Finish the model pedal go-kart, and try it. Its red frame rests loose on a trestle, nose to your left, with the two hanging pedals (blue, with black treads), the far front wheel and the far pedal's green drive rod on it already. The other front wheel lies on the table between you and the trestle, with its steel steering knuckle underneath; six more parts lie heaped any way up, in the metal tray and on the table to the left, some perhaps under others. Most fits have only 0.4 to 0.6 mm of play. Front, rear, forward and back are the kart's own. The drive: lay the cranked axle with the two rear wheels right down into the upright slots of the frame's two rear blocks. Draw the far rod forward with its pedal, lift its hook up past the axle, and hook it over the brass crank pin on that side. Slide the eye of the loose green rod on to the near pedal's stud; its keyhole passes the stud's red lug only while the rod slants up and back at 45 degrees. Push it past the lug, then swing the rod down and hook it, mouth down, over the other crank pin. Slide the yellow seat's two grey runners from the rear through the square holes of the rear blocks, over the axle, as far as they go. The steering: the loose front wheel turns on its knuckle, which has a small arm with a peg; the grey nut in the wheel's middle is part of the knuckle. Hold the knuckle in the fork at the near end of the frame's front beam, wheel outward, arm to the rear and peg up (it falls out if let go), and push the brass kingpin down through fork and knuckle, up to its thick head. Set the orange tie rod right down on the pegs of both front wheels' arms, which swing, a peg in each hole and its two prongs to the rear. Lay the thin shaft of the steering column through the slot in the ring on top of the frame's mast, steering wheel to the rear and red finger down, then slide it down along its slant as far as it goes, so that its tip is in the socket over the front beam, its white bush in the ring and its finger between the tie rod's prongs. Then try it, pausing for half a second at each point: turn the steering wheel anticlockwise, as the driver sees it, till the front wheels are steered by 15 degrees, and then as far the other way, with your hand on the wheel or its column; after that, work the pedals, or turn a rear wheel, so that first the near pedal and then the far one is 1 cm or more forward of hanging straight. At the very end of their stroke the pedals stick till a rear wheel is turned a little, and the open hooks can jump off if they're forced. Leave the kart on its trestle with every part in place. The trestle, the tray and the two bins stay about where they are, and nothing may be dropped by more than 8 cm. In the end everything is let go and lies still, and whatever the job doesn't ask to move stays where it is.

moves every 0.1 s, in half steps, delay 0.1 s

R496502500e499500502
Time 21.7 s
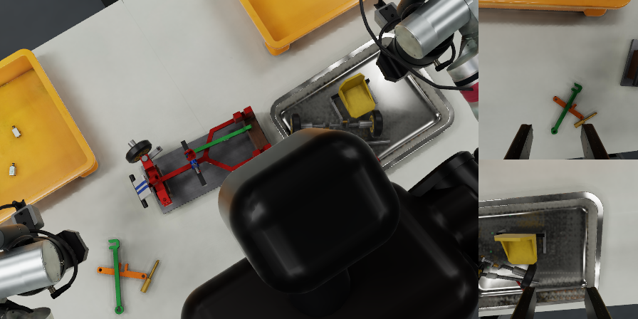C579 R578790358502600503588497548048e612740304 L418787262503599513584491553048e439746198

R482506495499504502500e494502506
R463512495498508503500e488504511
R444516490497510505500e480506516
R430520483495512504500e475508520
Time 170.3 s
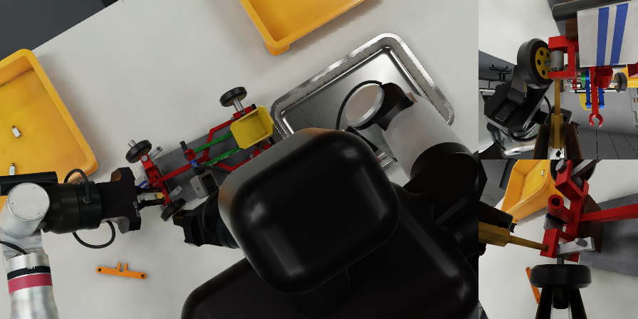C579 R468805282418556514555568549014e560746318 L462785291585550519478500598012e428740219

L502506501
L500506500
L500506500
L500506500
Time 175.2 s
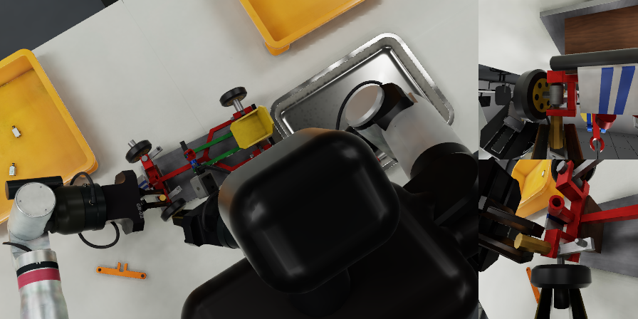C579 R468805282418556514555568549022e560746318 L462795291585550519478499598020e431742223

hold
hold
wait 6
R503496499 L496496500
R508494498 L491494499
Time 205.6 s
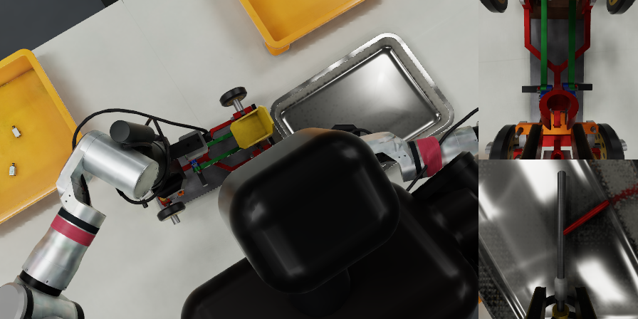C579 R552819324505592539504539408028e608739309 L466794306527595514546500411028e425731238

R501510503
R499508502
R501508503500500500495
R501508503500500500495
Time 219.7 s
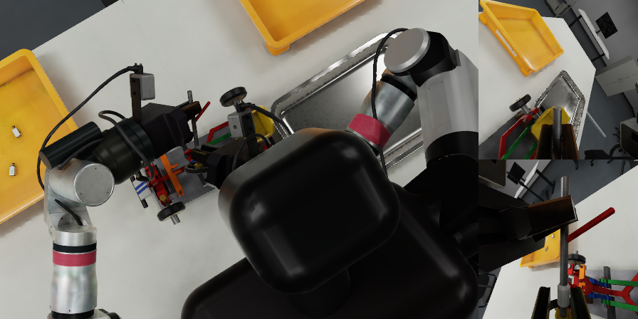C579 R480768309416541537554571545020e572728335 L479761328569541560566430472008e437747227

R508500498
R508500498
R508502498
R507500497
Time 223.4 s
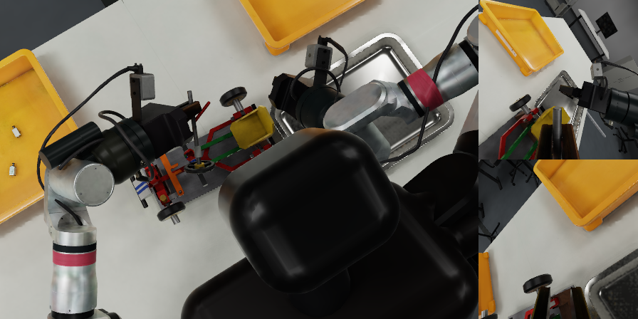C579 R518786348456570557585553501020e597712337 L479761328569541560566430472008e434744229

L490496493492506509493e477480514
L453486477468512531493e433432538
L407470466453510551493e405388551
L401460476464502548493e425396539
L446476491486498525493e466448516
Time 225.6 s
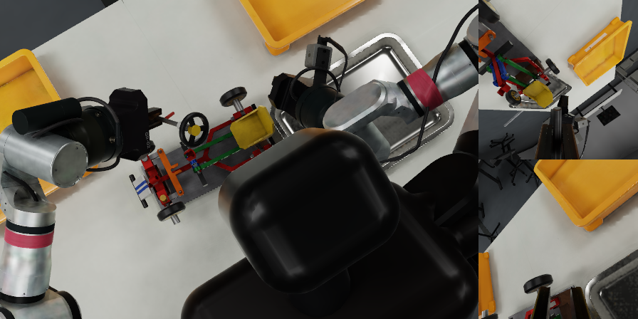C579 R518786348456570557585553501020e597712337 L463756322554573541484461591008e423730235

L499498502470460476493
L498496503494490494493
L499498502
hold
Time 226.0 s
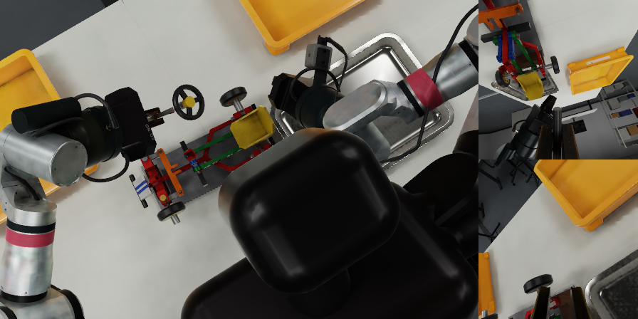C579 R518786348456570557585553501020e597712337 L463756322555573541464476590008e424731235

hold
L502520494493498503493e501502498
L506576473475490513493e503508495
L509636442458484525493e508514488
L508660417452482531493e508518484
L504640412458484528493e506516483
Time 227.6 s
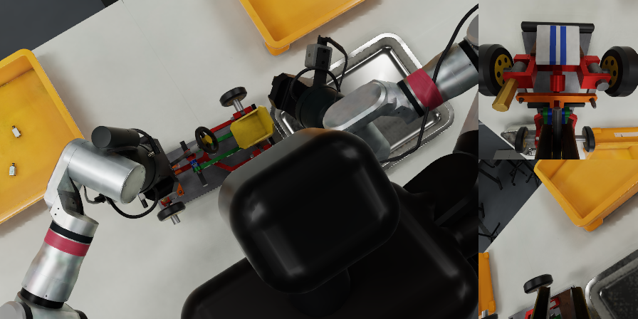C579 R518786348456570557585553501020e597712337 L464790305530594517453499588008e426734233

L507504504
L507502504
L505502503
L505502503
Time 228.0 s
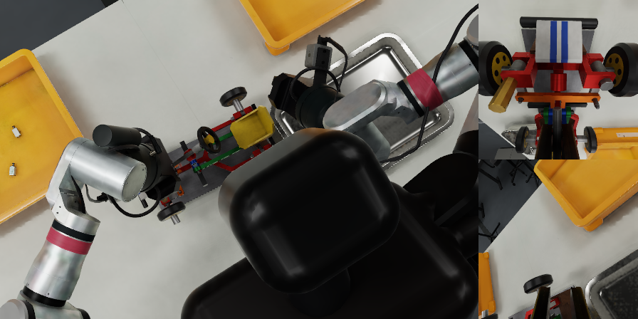C579 R518786348456570557585553501020e597712337 L465791305531594516453500588008e426735233

L505504503
L505504503
L503504502
L503502502
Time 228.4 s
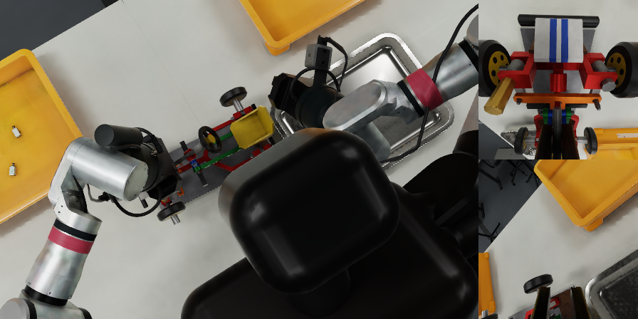C579 R518786348456570557585553501020e597712337 L466792306531594517453500588008e427735234

L503502502
L505502503
L505504503
L505504503
L503504502
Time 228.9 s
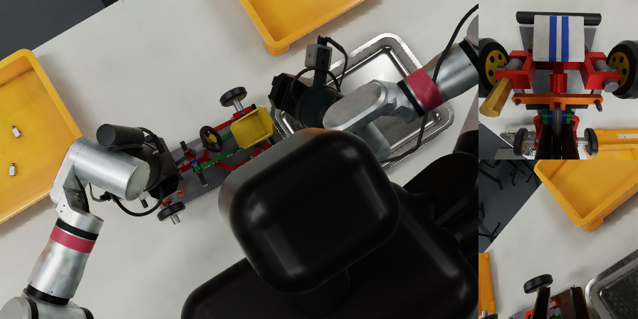C579 R518786348456570557585553501020e597712337 L466793306531594517453500588008e427736234

L503502502
hold
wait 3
L498502499
L495506497
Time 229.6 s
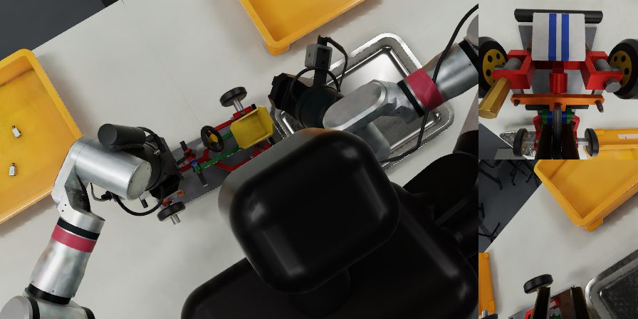C579 R518786348456570557585553501020e597712337 L467793306531594517453500588008e427736234

L492508495
L490508493
L491506496
L492504495
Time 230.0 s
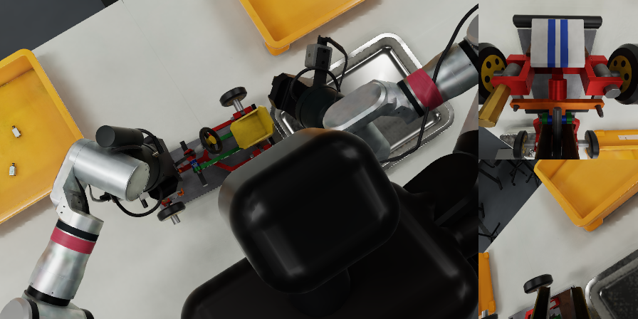C579 R518786348456570557585553501020e597712337 L466794306531594517454500589008e427736233

L493504496
L493504496
L494502498
L492502497
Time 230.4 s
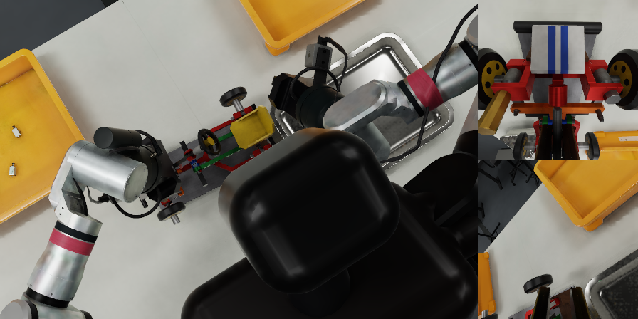C579 R518786348456570557585553501020e597712337 L465795305531594516454500589008e427736233

L494502498
L495502497
L493502496502498501493
L492502497
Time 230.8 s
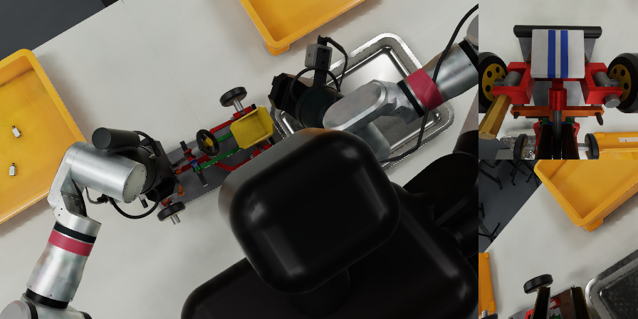C579 R518786348456570557585553501020e597712337 L464795305531594517454499589008e427736232

L494504498505494503493
L494502498508492505493
L493504496508492505493
L492504495508492505493
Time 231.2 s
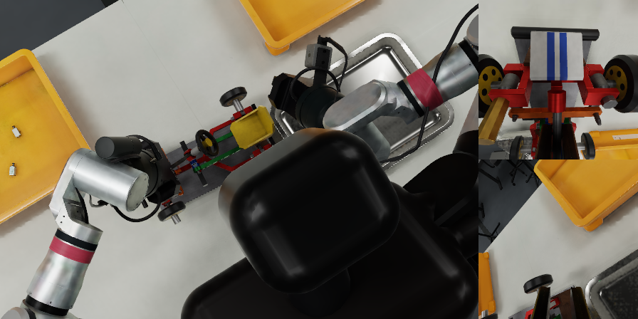C579 R518786348456570557585553501020e597712337 L464796305528593523450493586008e427737229

L489506495508492505493
L489506495507492504493
L490506493502494504493
L490506493
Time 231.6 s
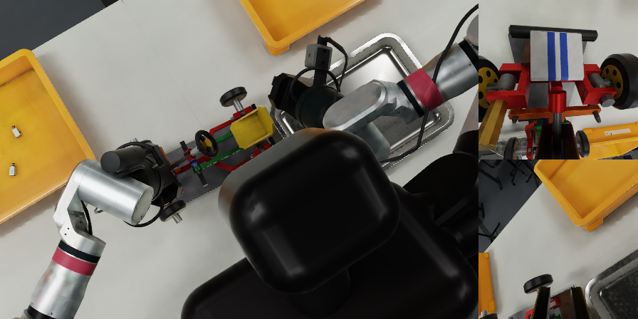C579 R518786348456570557585553501020e597712337 L464796305525592530447487584008e427737226

L490506493
L490506493
L490506493
L490506493
L490506493
L490506493
L490506493
L490506493
L490506493
L492506495
L492506495
L495500497
L500496500
L502496501
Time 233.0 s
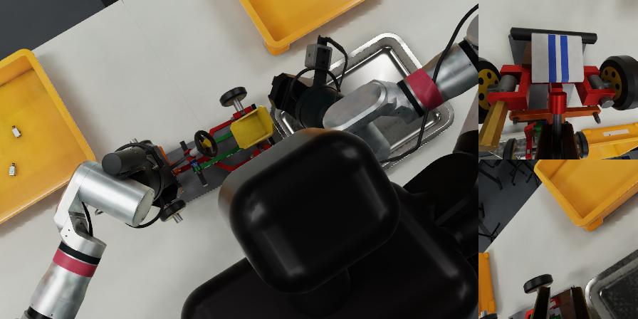C579 R518786348456570557585553501020e597712337 L463796305523593529446488583008e427738225

L503496502
L502496501
L502494501
L502496501
hold
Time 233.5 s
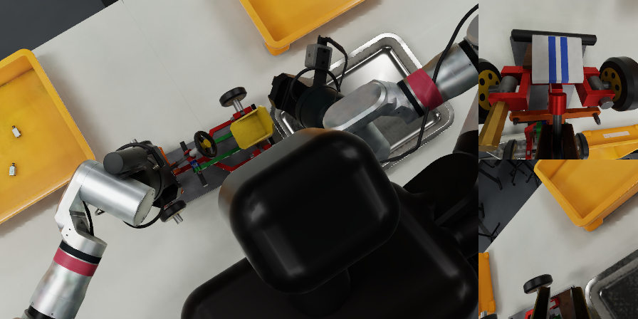C579 R518786348456570557585553501020e597712337 L463796305523593528446488583008e427737226

L499498502
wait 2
L496500500
L494502498
L494504498
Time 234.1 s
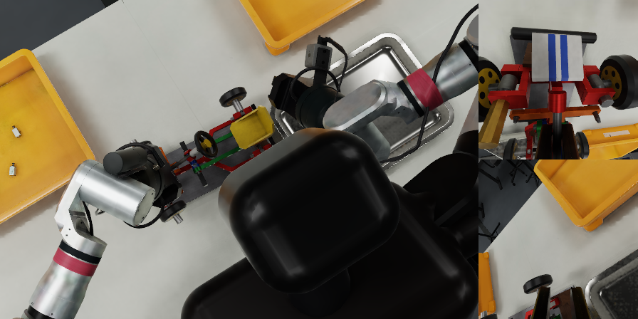C579 R518786348456570557585553501020e597712337 L464795305524593529447488584008e427737226

L494504498
L492508497
L491508496
L492508495
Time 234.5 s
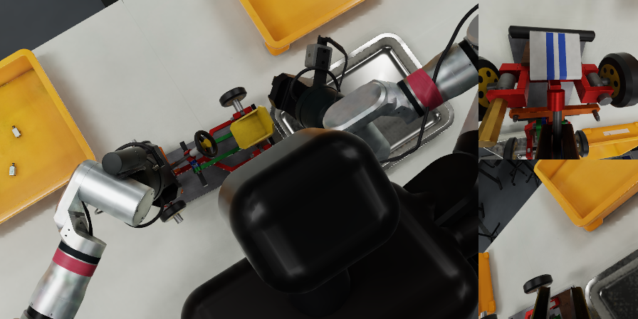C579 R518786348456570557585553501020e597712337 L464795305524592529447487584008e427737226

L492508495
L492508495
L492508495
L492508495
L491508496
L492506497
L493506496
L493506496
L493506496
L493506496
L493506496
L493506496
L493506496
L493506496
L497504498
L498502499
L503500499498498503493
hold
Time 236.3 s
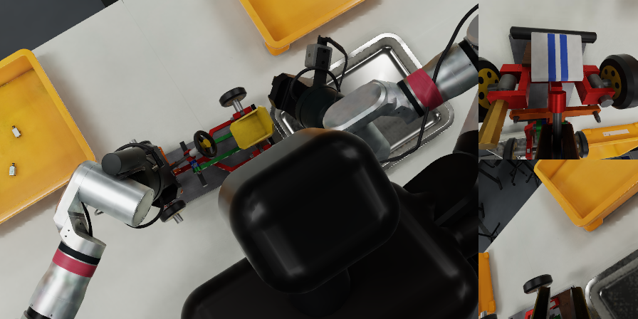C579 R518786348456570557585553501020e597712337 L463796305523593529446488583008e427737225

hold
hold
L503500502
hold
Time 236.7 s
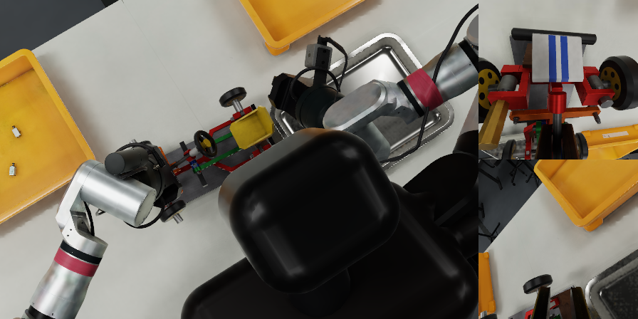C579 R518786348456570557585553501020e597712337 L463796305522593529446488583008e427738226

L502500501
L502502501
hold
L500502500
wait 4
L497500501
hold
hold
hold
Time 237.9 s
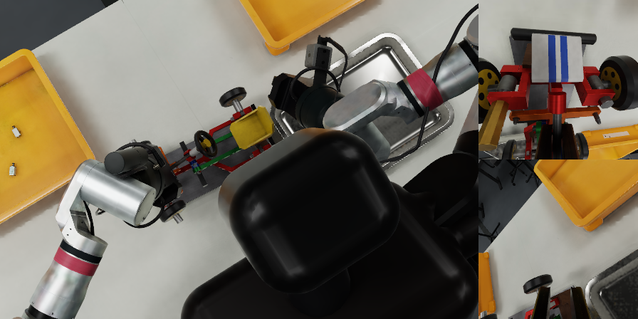C579 R518786348456570557585553501020e597712337 L463796305523593529446488583008e427738226

L497500501
L496498500
hold
L497498498
hold
hold
L497498498
L499500497
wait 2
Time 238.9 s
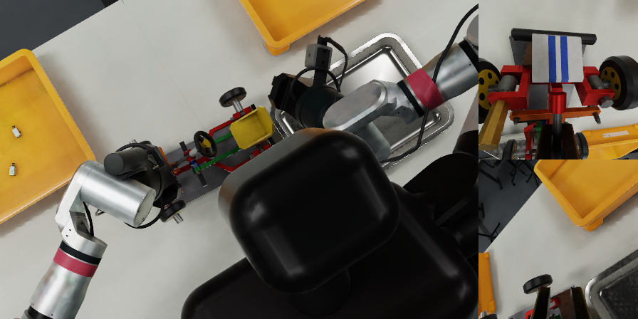C579 R518786348456570557585553501020e597712337 L463796305523593529446487583008e427737225

hold
hold
L501502498
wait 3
L500502500
hold
L500504500
L497504501
hold
L498502499
hold
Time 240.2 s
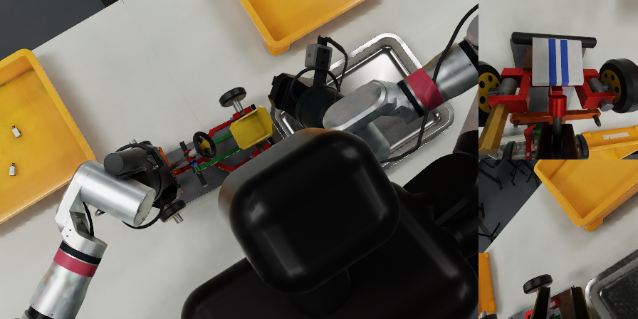C579 R518786348456570557585553501020e597712337 L463796304522593528446488583008e427738225

L497502501
hold
hold
hold
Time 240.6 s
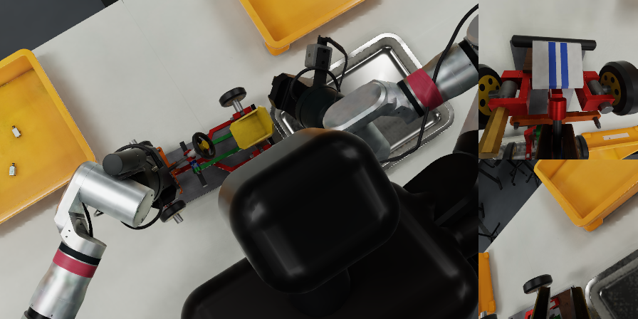C579 R518786348456570557585553501020e597712337 L462797304523593528446488583008e427737225

hold
L500500500
L498500499
L497502498
hold
L497502498
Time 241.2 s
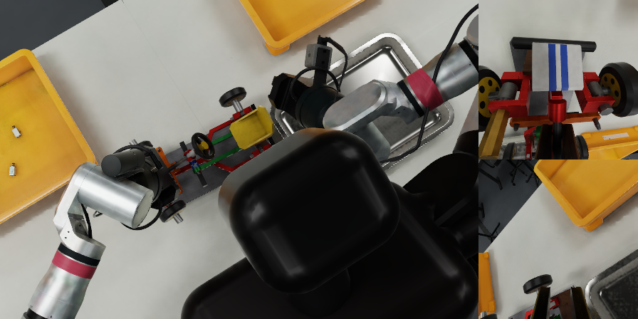C579 R518786348456570557585553501020e597712337 L462797304523593529446488583008e427737225

L497502498
L497502498
hold
hold
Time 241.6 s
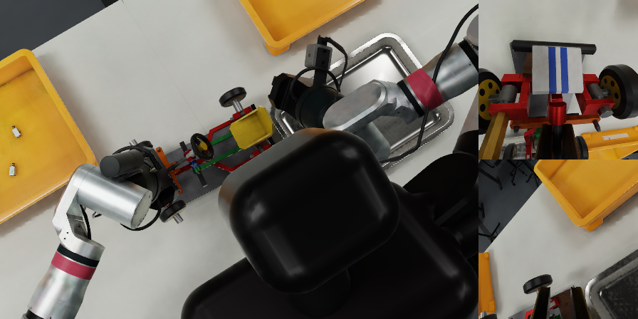C579 R518786348456570557585553501020e597712337 L462797304523593529446487583008e427738224

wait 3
L497500501508494505493
L499498502515488510493
L499498502520484510493
L499500502520484510493
L500500500510492507493
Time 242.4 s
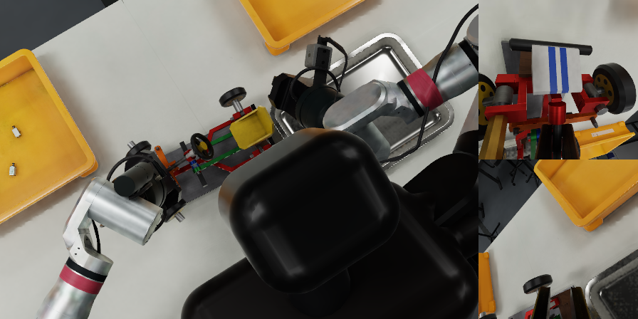C579 R518786348456570557585553501020e597712337 L461797304513590542439474575008e428739219

hold
hold
hold
hold
hold
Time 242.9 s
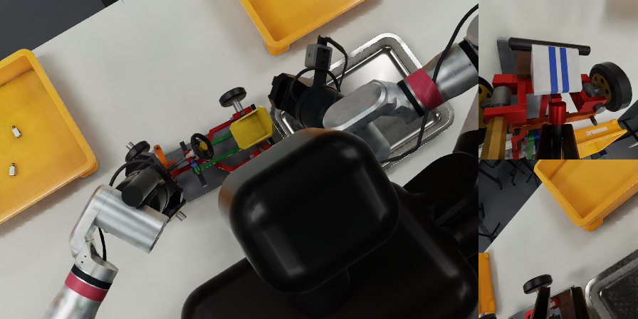C579 R518786348456570557585553501020e597712337 L461797304512589543439472574008e429740218

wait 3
L501500498492508495493
L501500498482516488493
L501500498477518488493
L501500498477518488493
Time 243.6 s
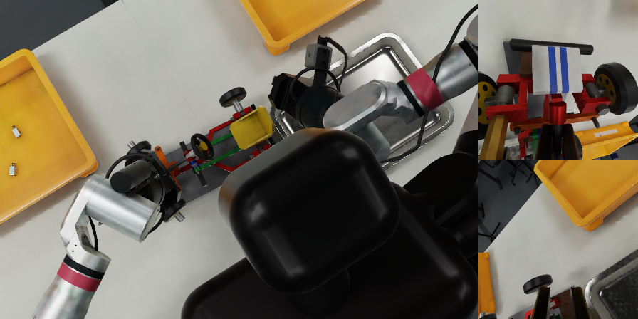C579 R518786348456570557585553501020e597712337 L461797304521593532445484582008e427738223

L501500498477518488493
L500500500477518488493
L500500500476518489493
L500500500476518489493
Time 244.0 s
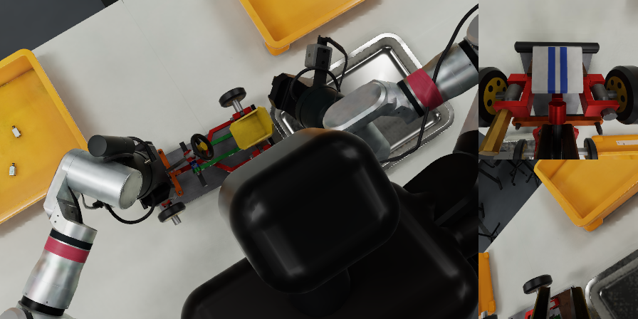C579 R518786348456570557585553501020e597712337 L462797303531594515454501589008e426735231

L501500498477518488493
L501500498477518488493
L500500500476518489493
L500498500476518489493
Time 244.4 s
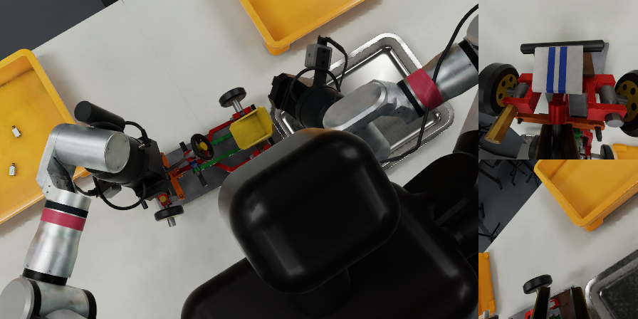C579 R518786348456570557585553501020e597712337 L462797303541591492469522592008e429733243

L500500500485510493493
hold
hold
hold
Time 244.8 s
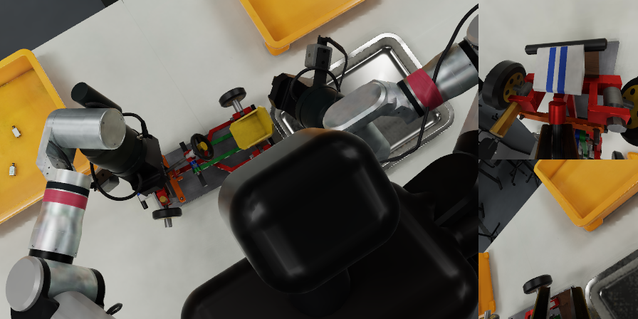C579 R518786348456570557585553501020e597712337 L462797302543589484474529592008e431732248

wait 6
L500500500511492505493
L499500502521484511493
L499500502526480512493
L499500502524482511493
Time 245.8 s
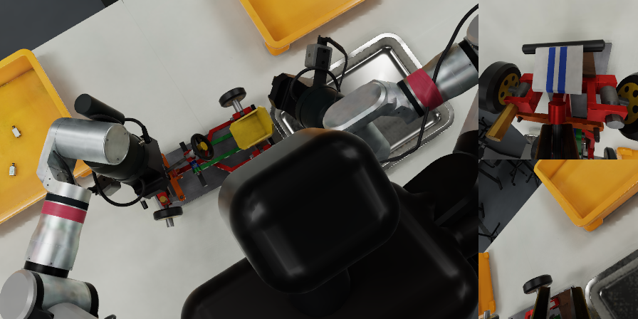C579 R518786348456570557585553501020e597712337 L462797303538593498464516592008e428733241

L499498502524482511493
L499498502524482511493
L498498499515488507493
L498498499504496500493
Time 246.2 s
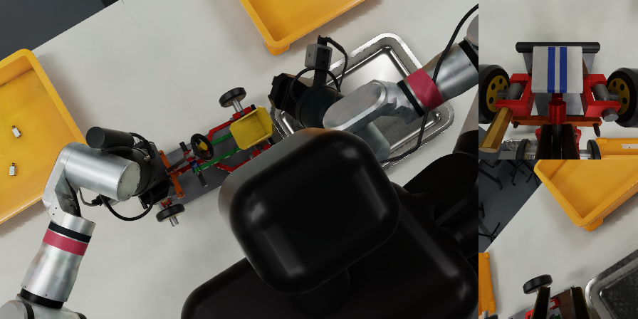C579 R518786348456570557585553501020e597712337 L462797303530594516453500589008e426734232

L500498500500500500514
L500500500500500500511
L501498498500500500508
hold
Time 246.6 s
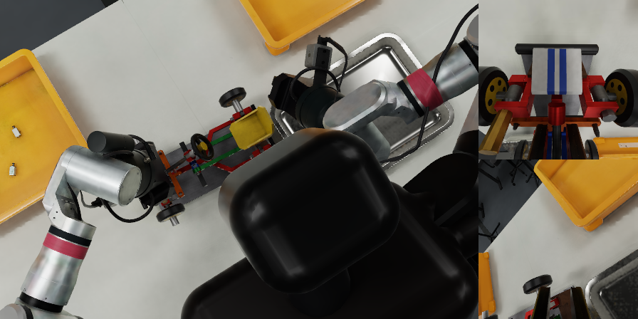C579 R518786348456570557585553501020e597712337 L461797303530594516453500589018e425735231

hold
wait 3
L497490498
L492478497
L489472498
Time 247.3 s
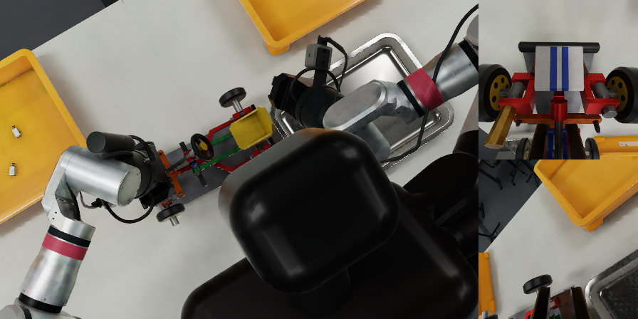C579 R518786348456570557585553501020e597712337 L461795302530594515453501588018e425734231

L489470498
L489470498
L489472498
L494484501
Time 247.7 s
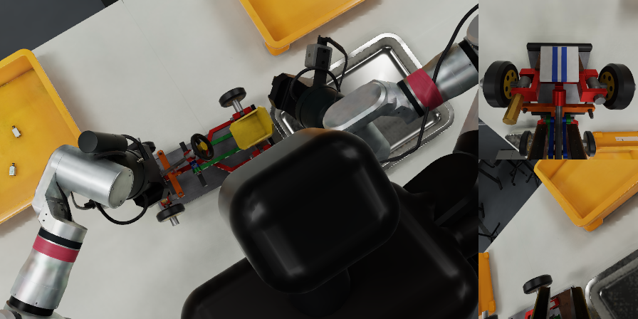C579 R518786348456570557585553501020e597712337 L459789301530594515453501588018e423732230

L498494503
hold
hold
L472498491502496504500e491494480
L409496467505488515500e475476443
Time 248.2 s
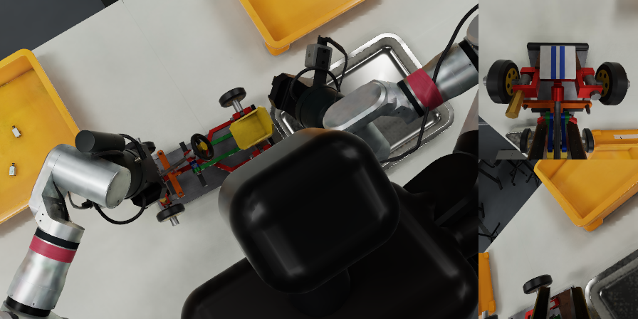C579 R518786348456570557585553501020e597712337 L458788301529594516453499588018e421729227

L361492443505484525500e463458414
L383490446502488523500e471460427
L446494472501494510500e488480466
L490498493
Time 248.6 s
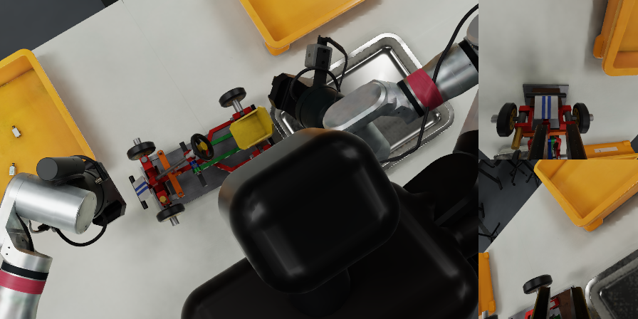C579 R518786348456570557585553501020e597712337 L437787293515597520446491584018e417724217

hold
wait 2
R492496495504496498500e493504500
R468484479513486492500e471516505
R442466460520474484500e444528509
